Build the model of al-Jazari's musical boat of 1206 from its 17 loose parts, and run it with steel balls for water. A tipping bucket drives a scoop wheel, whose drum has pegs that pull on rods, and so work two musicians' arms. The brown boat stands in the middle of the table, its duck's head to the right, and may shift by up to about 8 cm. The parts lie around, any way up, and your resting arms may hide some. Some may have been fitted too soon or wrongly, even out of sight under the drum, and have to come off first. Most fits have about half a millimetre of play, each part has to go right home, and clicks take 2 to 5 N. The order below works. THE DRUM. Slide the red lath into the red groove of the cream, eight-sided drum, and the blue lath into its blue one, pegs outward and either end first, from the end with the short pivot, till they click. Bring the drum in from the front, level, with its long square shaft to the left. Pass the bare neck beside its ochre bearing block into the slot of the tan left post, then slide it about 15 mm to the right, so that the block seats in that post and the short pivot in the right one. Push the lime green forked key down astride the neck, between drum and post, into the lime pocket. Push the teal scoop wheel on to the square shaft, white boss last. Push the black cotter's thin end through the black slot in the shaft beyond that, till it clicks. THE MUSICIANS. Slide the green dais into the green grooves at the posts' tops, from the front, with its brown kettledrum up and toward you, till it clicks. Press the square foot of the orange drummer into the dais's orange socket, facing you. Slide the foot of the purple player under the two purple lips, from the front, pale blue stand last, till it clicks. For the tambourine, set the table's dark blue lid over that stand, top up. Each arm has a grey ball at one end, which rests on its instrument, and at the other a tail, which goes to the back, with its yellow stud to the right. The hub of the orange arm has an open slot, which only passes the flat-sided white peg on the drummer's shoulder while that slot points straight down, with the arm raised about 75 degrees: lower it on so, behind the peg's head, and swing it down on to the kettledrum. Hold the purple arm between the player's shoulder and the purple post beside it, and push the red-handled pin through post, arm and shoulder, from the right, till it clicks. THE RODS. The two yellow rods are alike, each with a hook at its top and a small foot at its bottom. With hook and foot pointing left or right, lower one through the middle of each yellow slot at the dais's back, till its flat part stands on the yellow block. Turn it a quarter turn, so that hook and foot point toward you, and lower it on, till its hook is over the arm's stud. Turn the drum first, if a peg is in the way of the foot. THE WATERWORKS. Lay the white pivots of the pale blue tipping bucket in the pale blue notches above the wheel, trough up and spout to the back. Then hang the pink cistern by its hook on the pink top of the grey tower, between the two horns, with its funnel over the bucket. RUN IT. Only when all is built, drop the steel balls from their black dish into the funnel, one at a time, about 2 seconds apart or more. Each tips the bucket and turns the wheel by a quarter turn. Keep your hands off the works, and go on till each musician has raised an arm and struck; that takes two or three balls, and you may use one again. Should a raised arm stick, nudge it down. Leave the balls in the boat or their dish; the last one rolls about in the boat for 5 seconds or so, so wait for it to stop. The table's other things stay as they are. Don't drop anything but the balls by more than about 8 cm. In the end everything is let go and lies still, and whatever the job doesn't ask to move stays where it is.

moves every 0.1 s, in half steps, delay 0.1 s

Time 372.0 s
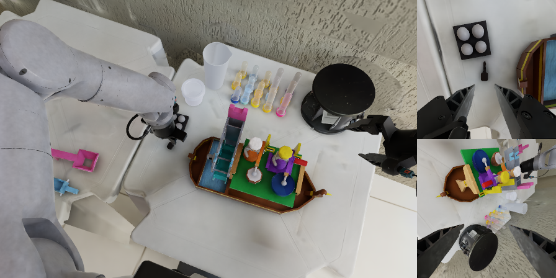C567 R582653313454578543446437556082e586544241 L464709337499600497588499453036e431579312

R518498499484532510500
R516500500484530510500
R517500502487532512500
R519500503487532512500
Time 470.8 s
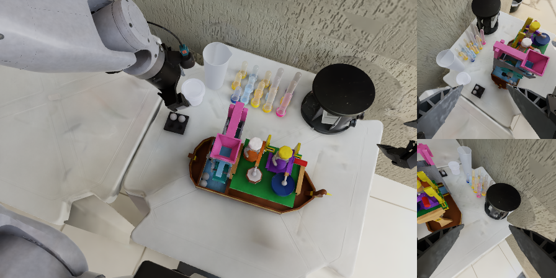C567 R604651316476579557581484556082e604562213 L483644345539590519521512403082e417536289

L469516533500498494500
L470514535502498493500
L465516548505500488500
L456520553503498489500
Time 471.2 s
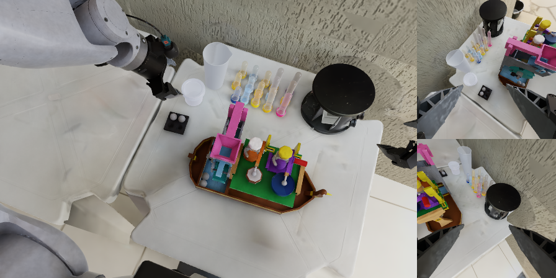C567 R604651316476579557581484556082e604562213 L477647354545586522521513403082e413541291

L468516535502498493500
L475510529503498495500
L476508527502500493500
L476508527503500495500
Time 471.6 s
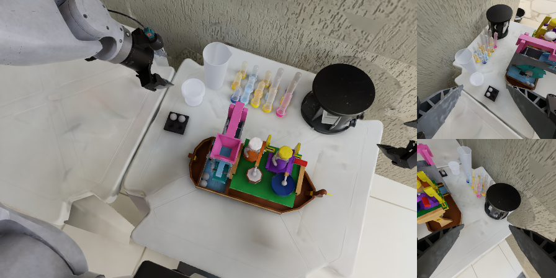C567 R604651316476579557581484556082e604562213 L471648362551583525523515404082e410545293

L479510522501498496500
L484508517e486520504
L487506514501500498500
L490502511
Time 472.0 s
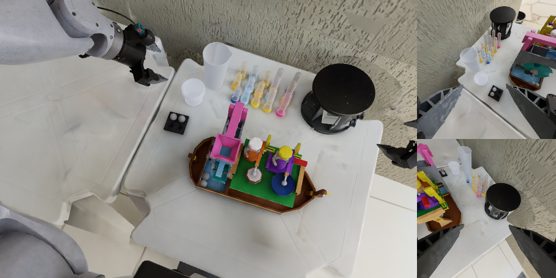C567 R604651316476579557581484556082e604562213 L468649366553581526524515404082e408549294

L492504508501500498500
L492504510
L492504508499500498500
L492502508
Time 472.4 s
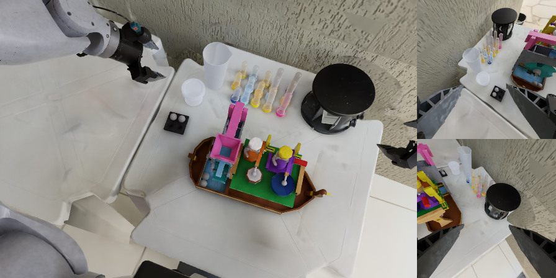C567 R604651316476579557581484556082e604562213 L466650368554580527524516404082e407550294

L493504506499500498500
L499504502
hold
hold
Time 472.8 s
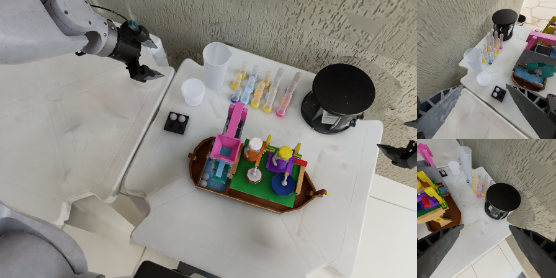C567 R604651316476579557581484556082e604562213 L465650369555579527524516404082e406551294

hold
hold
hold
hold
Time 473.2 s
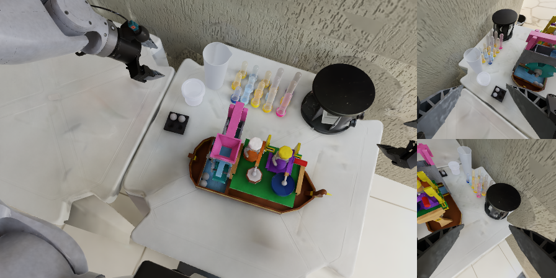C567 R604651316476579557581484556082e604562213 L466650369555579527524516404082e407551294

hold
hold
hold
hold
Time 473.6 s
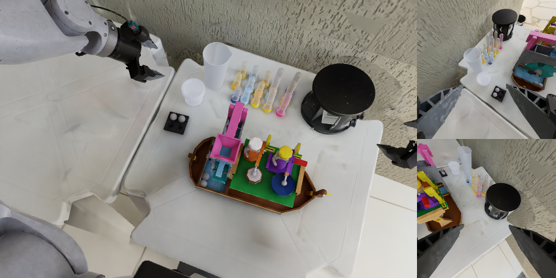C567 R604651316476579557581484556082e604562213 L466650369555579527524516404082e407552294

hold
hold
hold
hold
